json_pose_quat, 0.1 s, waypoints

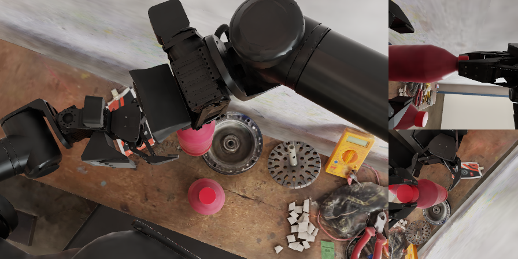R 307 96 341, 0 0 -100, 77 -64 0, 30. L 296 111 243, 45 -89 -1, -89 -45 0, 105. Camera 166 21 982, 18 10 -98, 48 -88 0
{"right": {"position": [0.307, 0.096, 0.341], "rotation": [0.000, 0.905, 0.425, 0.000], "gripper": 0.030}, "left": {"position": [0.296, 0.111, 0.243], "rotation": [0.367, 0.604, -0.371, 0.602], "gripper": 0.105}}

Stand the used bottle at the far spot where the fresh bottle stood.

{"right": {"position": [0.307, 0.096, 0.342], "rotation": [-0.002, 0.908, 0.419, -0.002], "gripper": 0.000}, "left": {"position": [0.305, 0.091, 0.245], "rotation": [0.369, 0.602, -0.371, 0.603], "gripper": 0.104}}
